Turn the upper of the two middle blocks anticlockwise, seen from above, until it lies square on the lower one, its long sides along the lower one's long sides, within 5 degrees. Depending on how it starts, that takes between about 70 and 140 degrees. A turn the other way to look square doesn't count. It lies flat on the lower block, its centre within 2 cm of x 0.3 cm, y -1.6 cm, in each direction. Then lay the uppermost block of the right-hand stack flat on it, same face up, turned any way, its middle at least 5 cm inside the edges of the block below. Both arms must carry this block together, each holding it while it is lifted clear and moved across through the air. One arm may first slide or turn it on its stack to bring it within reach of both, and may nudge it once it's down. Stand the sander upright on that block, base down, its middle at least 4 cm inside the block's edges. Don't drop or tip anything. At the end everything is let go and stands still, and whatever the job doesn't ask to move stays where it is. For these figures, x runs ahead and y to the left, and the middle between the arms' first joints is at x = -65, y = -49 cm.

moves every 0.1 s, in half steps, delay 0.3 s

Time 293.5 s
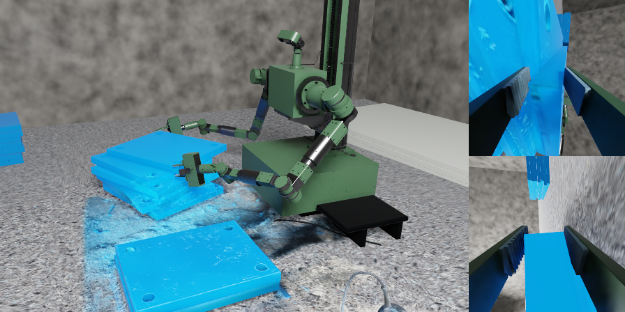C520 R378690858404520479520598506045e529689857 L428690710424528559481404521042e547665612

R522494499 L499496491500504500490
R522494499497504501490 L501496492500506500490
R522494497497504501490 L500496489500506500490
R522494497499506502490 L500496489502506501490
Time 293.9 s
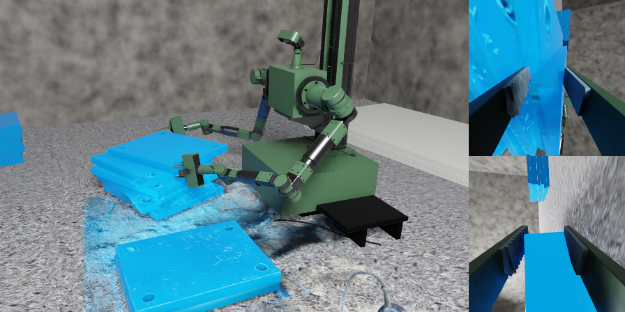C520 R382690858404520482520598505044e533690855 L428690708426528561482404522042e546662610

R520492497 L500498489
R521494495498504499490 L500496487500504500490
R521494495497504501490 L500496487500504500490
R521494495499504502490 L498496487499504502490
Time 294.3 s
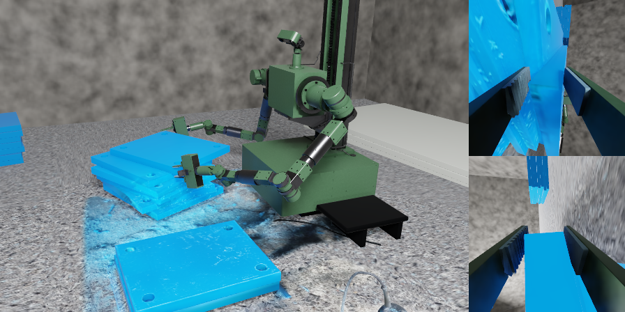C520 R387689858403520485520598504044e538690853 L428690707428527564483404522042e545659607

R521492495499504502490 L498496487502506501490
R520492492499504502490 L500496487
R520494492499504502490 L501496485500504500490
R520494492497504501490 L501496485
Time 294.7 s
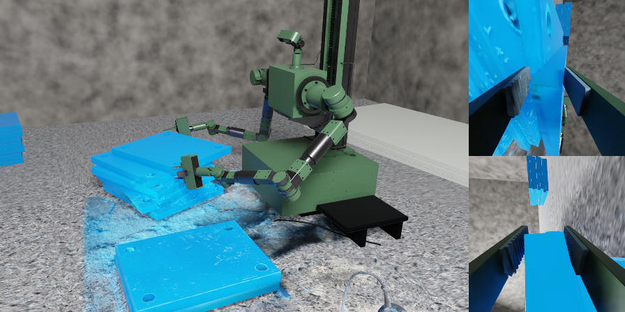C520 R390690857403520487520598504044e542691851 L428690705430527565483404522042e544657605

R520492492497504501490 L499496485501504503490
R521492490499504502490 L501496485
R521494490499504502490 L502496484500504500490
R519492490499506502490 L502496484e495480483
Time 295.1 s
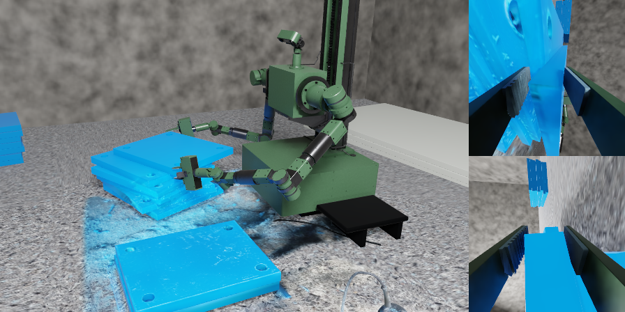C520 R395690855403520490520598503045e547692847 L428690702431527567484404523042e544654602

R519492490 L500494483500504500490
R519494490 L500496483
R519492490497504501490 L500496483502504501490
R519492490 L501496481
